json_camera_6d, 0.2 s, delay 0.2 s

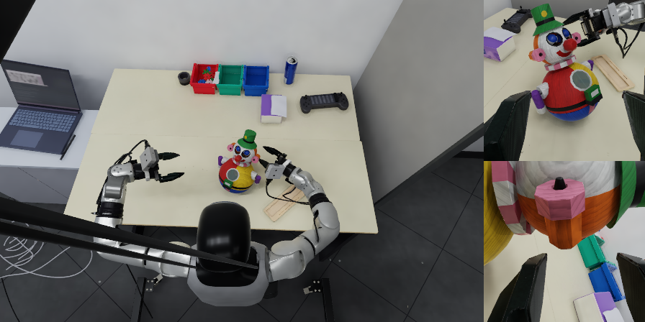R 78 -24 1029, -76 -51 40, 31 -82 -48, 48. L -200 11 889, 91 -17 37, 33 83 -45, 64. Camera 1058, -2 -47 -88
{"right": {"position": [0.078, -0.024, 1.029], "rotation": [-0.571, 0.244, -0.784, 0.305, -0.823, -0.479], "gripper": 0.048}, "left": {"position": [-0.200, 0.011, 0.889], "rotation": [0.232, -0.530, -0.816, 0.332, 0.832, -0.445], "gripper": 0.064}}

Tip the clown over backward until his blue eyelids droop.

{"right": {"position": [0.109, 0.001, 1.013], "rotation": [-0.556, 0.250, -0.792, 0.294, -0.832, -0.470], "gripper": 0.070}, "left": {"position": [-0.200, 0.011, 0.889], "rotation": [0.231, -0.529, -0.816, 0.332, 0.832, -0.445], "gripper": 0.064}}
